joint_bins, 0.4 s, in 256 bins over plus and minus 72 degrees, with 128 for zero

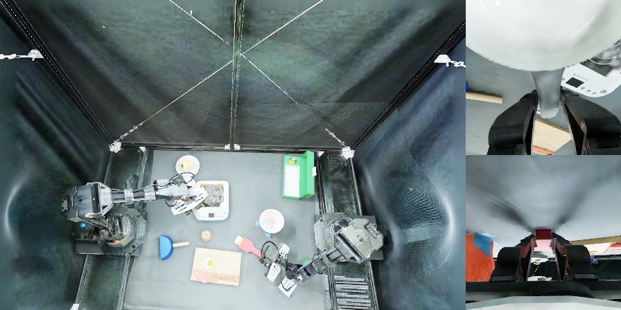R joints 38 14 52 -88 44 149, -79 -134 12, 37 64 -68, -86 52 1, 22. L joints 18 -2 30 -2 58 -105, 85 154 104, -2 -7 -100, 55 -84 4, 19. Camera -206 16 1263, 43 -2 -90, 2 -100 3

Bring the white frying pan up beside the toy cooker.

128 128 128 128 128 128 0 124 119 149 124 119 160 0
